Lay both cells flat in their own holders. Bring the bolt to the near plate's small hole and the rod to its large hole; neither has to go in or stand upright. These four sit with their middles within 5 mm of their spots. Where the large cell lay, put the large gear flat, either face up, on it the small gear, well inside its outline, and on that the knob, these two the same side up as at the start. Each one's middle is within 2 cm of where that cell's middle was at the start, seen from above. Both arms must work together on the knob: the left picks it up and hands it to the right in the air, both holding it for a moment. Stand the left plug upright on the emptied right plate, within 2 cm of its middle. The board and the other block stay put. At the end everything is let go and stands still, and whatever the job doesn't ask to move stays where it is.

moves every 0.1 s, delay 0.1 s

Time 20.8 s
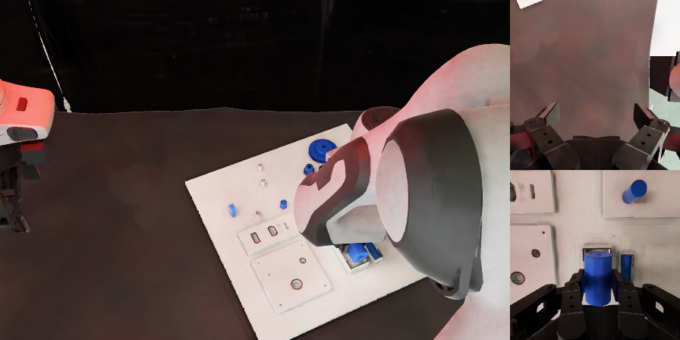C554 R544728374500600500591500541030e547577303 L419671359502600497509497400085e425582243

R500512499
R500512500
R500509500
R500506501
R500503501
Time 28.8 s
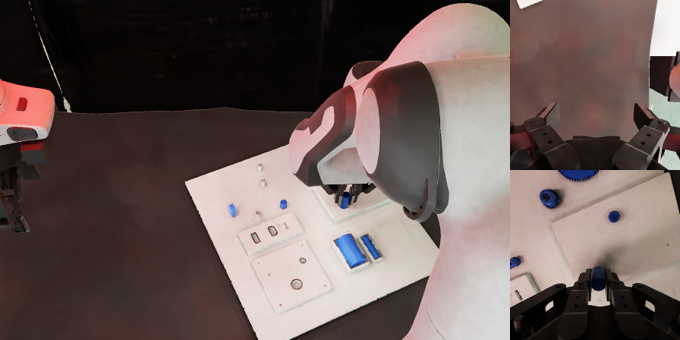C554 R544730400500600500600500504015e547584321 L419671359502600497509497400085e425582243

R498474495500500500485
R495465491499499500490
R487464479499496500490
R479467466499493500490
R470479450498490499490
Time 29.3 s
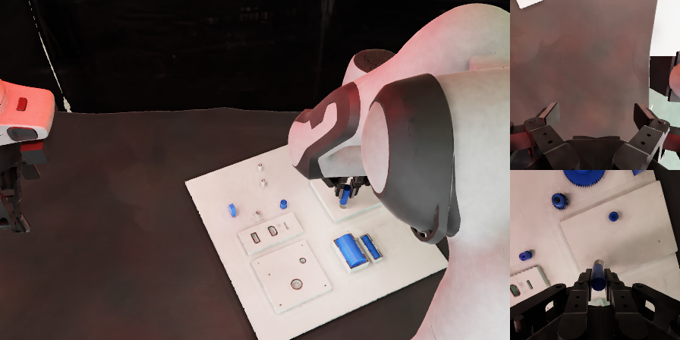C554 R542722399500600501600500506015e547581313 L419671359502600497509497400085e425582243

R464488439498488499490
R461494432498486499490
R461496430499485500490
R463496433500486500490
R465495437501487500490
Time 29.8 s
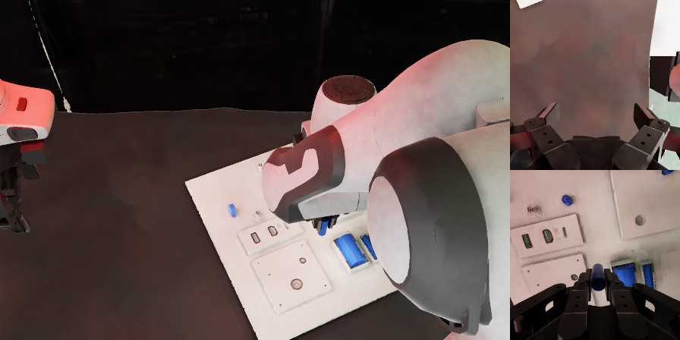C554 R529719378500600499597500522015e545576297 L419671359502600497509497400085e425582243

R470498447501489500490
R474502456502490500490
R483512471502493501490
R490521483501496501490
R495525492
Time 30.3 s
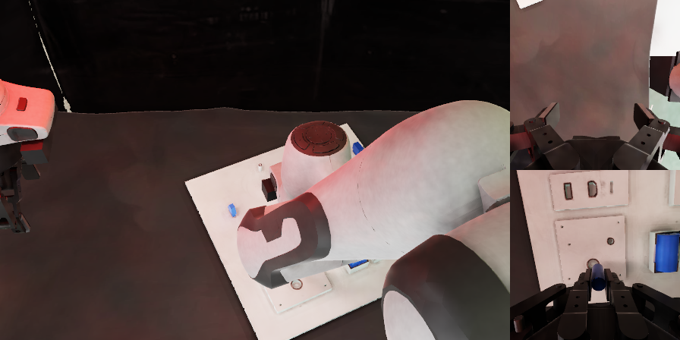C554 R520720360501600500594499535015e544575285 L419671359502600497509497400085e425582243

R496526498
R495521501
R495515502
R496509503
R496506504
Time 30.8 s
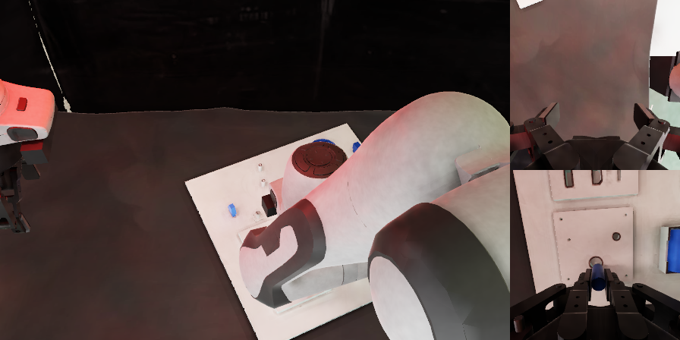C554 R520726357500600500593500536015e543575290 L419671359502600497509497400085e425582243

R496504504
R496504504
R496504504
R496503504
R497502503
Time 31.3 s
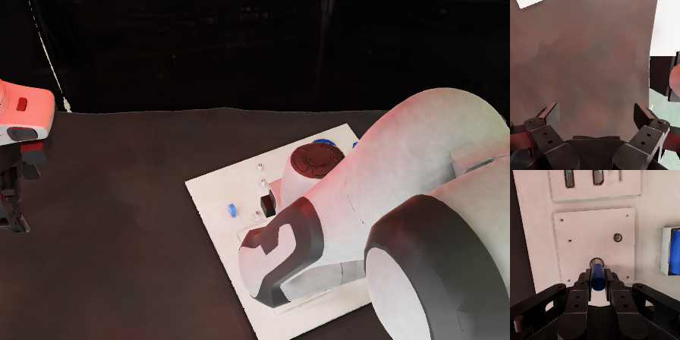C554 R519727358500600500593500536015e543575291 L419671359502600497509497400085e425582243

R499501502
hold
hold
hold
hold
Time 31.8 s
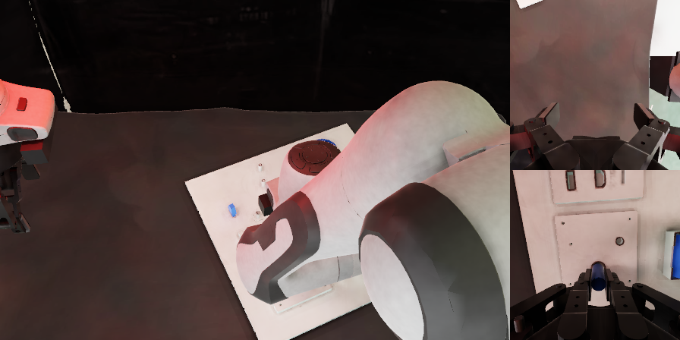C554 R518728359500600499593500537015e542575294 L419671359502600497509497400085e425582243

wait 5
R501500499
hold
R501501499
R502503499
R502504499
R502505498
R502506498
R502506498
R502506498
R501506498
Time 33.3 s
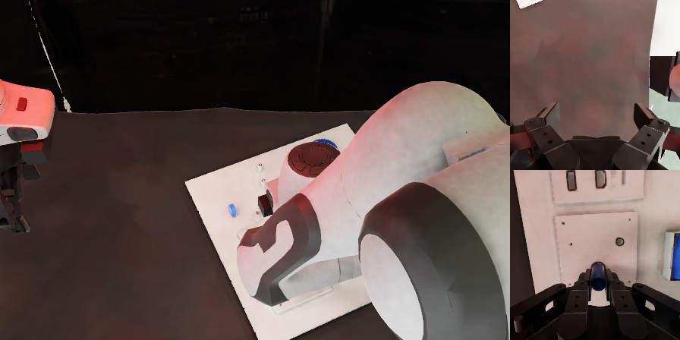C554 R518728359500600500593500537015e542575294 L419671359502600497509497400085e425582243

R501505499
R501505499
R501503499
hold
hold
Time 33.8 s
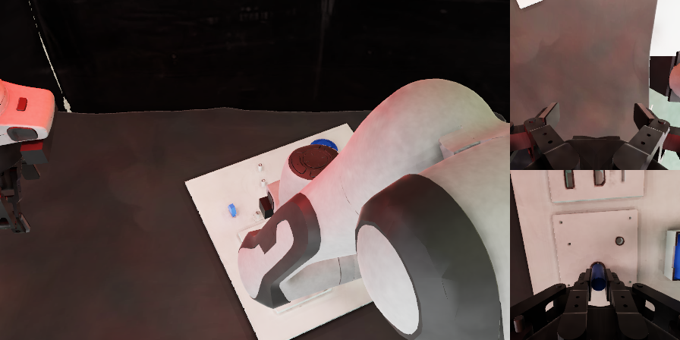C554 R519729358500600500593500536015e542576295 L419671359502600497509497400085e425582243

hold
hold
R500500499500500500514
R500499499500500500513
R500493499500500500513
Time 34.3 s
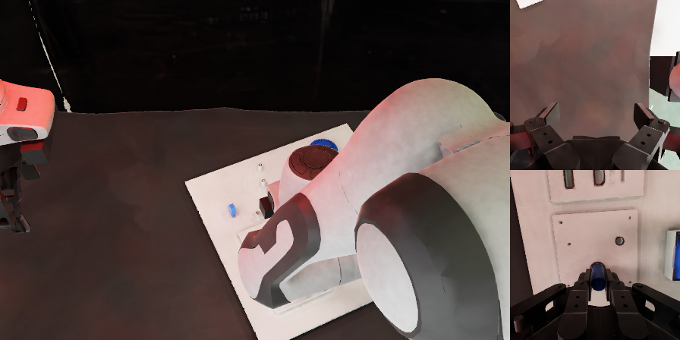C554 R519729358500600500593500536018e542576295 L419671359502600497509497400085e425582243

R500487500500500500505
R500476501
R501466502
R506465512500502500500
R510468522500504500500
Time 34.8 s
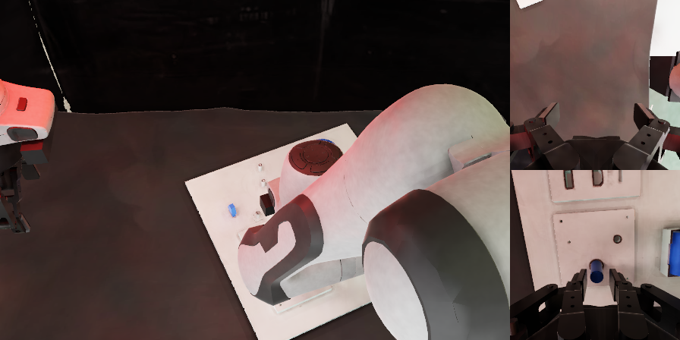C554 R519726359501600500593500536027e543575292 L419671359502600497509497400085e425582243

R517477537500506501500
R524485548499508501500
R530492560499509500500
R533497569498510500500
R535501575497511500500
